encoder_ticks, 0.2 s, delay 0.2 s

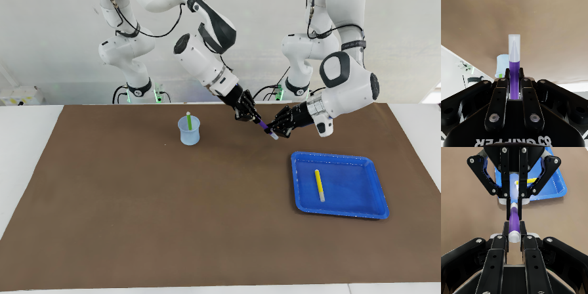R joints 34 3 11 -118 50 154 -68, 461 115 243, 18 68 -71, 97 -26 0, 16. L joints -13 -2 -1 -122 -47 107 -65, 472 161 203, -19 -68 -71, 97 -26 -1, 15. Camera 1050 -31 878, -59 2 -80, 3 100 1
2440,2081,2176,708,2619,3805,1270,16,1900,2020,2035,657,1510,3270,1303,15

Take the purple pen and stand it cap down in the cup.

2440,2074,2175,702,2621,3802,1267,0,1900,2020,2034,657,1509,3271,1303,52
